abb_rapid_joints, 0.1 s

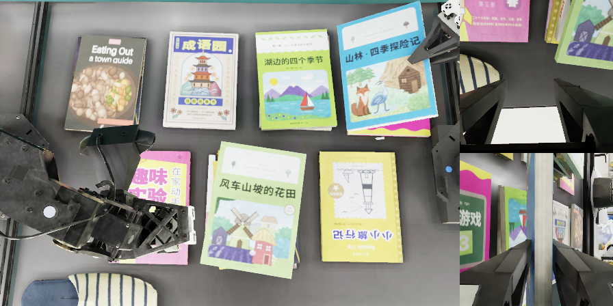R joints -92 9 43 -133 -93 -46, 179 -315 135, -54 75 -38, -1 45 89, 13. L joints -23 -2 12 4 73 -119, -133 118 209, 2 -14 -99, 9 -99 14, 37. Camera -169 0 809, 25 2 -97, 2 -100 -2
T_ROB_R: MoveAbsJ [-91.9,9.1,43.0,-132.5,-92.5,-45.9], vmax, fine, tool0;
T_ROB_R: g_MoveTo 13.1;
T_ROB_L: MoveAbsJ [-23.1,-1.7,11.6,3.9,73.3,-119.3], vmax, fine, tool0;
T_ROB_L: g_MoveTo 36.7;

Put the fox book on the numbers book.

T_ROB_R: MoveAbsJ [-95.2,11.2,41.6,-135.3,-91.3,-46.6], vmax, fine, tool0;
T_ROB_R: g_MoveTo 0.0;
T_ROB_L: MoveAbsJ [-23.5,-3.1,12.3,4.0,73.5,-119.7], vmax, fine, tool0;
T_ROB_L: g_MoveTo 35.5;
